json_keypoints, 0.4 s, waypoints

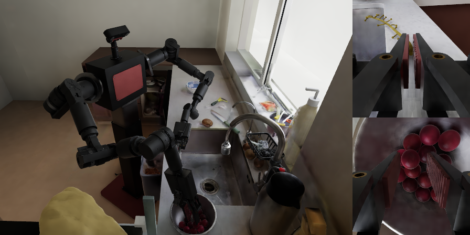R 730 -425 62, 33 -3 -94, -94 -1 -33, 31. L 471 -157 16, 36 -89 -28, -93 -37 0, 4. Camera 929 -826 824, -46 68 -57, 83 56 0
{"right": {"points": [689.5, -421.5, 174.7, 753.5, -424.4, 70.1, 705.6, -424.6, 53.1]}, "left": {"points": [428.5, -50.2, 50.0, 459.8, -161.7, 16.4, 482.5, -152.7, 16.4]}}

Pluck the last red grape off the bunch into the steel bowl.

{"right": {"points": [690.3, -421.2, 218.5, 755.4, -423.4, 114.2, 704.8, -423.5, 96.4]}, "left": {"points": [427.7, -50.4, 49.6, 461.5, -161.1, 16.4, 480.0, -153.6, 16.4]}}
